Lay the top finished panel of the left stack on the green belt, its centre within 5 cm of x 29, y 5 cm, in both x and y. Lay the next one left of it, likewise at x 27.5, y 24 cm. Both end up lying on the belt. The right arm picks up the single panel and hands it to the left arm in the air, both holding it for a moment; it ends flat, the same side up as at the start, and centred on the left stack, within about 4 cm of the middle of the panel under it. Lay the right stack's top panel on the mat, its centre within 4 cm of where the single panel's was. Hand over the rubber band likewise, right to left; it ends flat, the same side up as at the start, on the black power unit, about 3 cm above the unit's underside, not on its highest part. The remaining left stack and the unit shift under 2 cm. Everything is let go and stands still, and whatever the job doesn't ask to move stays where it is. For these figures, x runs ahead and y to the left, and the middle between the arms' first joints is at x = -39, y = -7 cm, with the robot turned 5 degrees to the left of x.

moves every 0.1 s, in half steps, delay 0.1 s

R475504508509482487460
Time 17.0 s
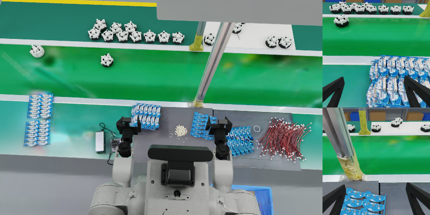C569 R578808361503531595600500497089e569803202 L456816361503539592600500497089e455802202

R473506509509480485460 L504498501
R461518510510470475466 L504498501
R452516514517460467487
R434522516519450462500
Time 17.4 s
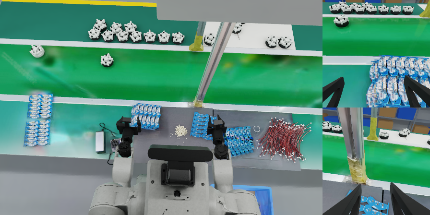C569 R568809363487522597597484517041e579802203 L456816361503539592600500497089e455802202

R441520521521452460500
R442516525523452461500
R442514523523452461500
R446514524521452462500
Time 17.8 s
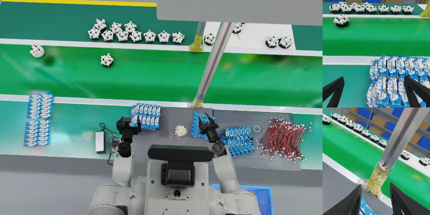C569 R552813366455513588575452545042e600801212 L456816361503539592600500497089e455802202

R444514524521452462500
R447512528523454461500
R447510528523454461500
R447510528523454461500
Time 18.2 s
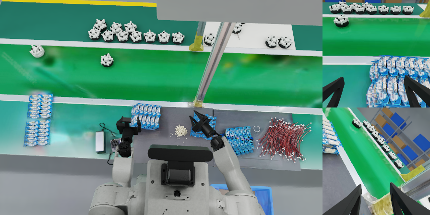C569 R540816369434515573546430555042e611801226 L456816361503539592600500497089e455802202

R448508529524454463500
R448508531524454463500
R452506532522458466500
R472502528517474477500
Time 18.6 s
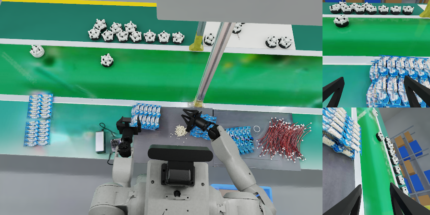C569 R527819371417524551508415552042e616800243 L456816361503539592600500497089e455802202

R467502527517472475500
R457510519518464471500
R466508519515470476500
R469496532519470477500
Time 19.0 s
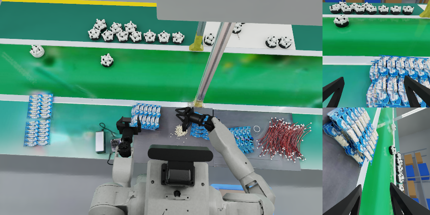C569 R518822373412533535482411542042e617799257 L456816361503539592600500497089e455802202

R454504530521462468500
R439514528523454461500
R432502533526452465500e480472627
R433500537528450462500e480460637
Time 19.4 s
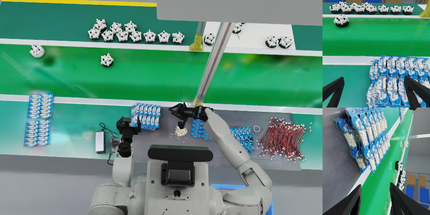C569 R509824375414548517456413522042e614797273 L456816361503539592600500497089e455802202

R459500533520464472500e488466602
R480498528514480480500e492476566
R496490524506494492500
R503492512
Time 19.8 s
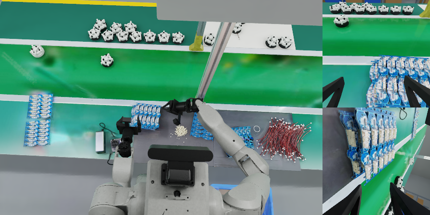C569 R502824379418557509444418505042e612793286 L456816361503539592600500497089e455802202

R505502505
R505502503
R505502503
R503502503
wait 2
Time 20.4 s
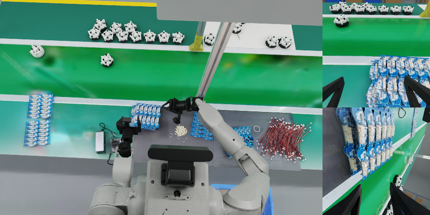C569 R503824379418557509443418506042e612793286 L456816361503539592600500497089e455802202

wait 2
R499516502503500520500
R499534504505500538500
R504562499502500541500e501506485
R500570492500500541500e500498502
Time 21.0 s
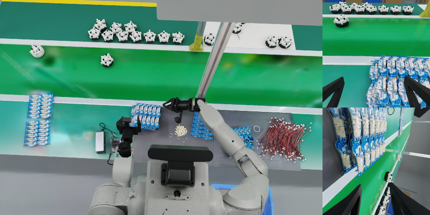C569 R503828381408538511463407504042e611795284 L456816361503539592600500497089e455802202

R491546498501498531500
R494520518503502522500
R480504519502502510500e498486533
R465494507e506480540
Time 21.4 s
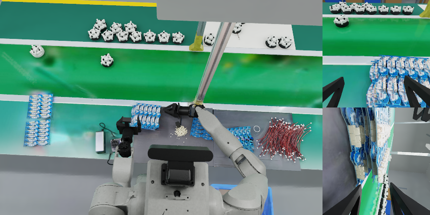C569 R501836380403522511478403504042e610795285 L456816361503539592600500497089e455802202

R472488511
R481484521
R484492512
R488498503e501492514
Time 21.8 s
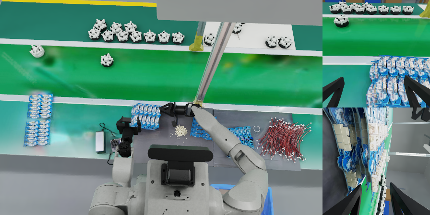C569 R496835381403523510478403503042e609793289 L456816361503539592600500497089e455802202

R494498501e507490513
R501496504
R506494509
R506496507
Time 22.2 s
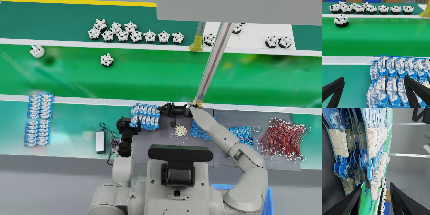C569 R495835380403522509478403503042e609792290 L456816361503539592600500497089e455802202

hold
hold
hold
R500490500503500512460
